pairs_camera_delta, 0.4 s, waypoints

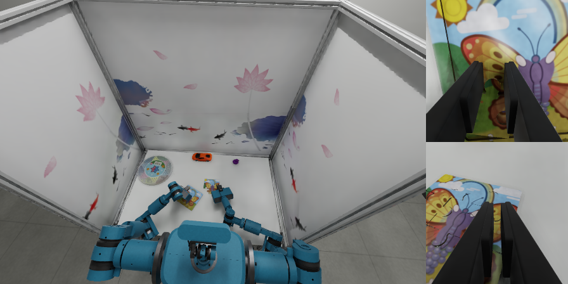R 40 349 1361, -23 -32 92, 96 -19 18, 5. L -205 405 1329, 15 47 87, 77 49 -40, 17. Camera 1294, 1 -65 -76

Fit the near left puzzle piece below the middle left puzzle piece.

R: position x=+0 y=+0 z=+0 grip=-1 | L: position x=+1 y=-1 z=+0 grip=-11
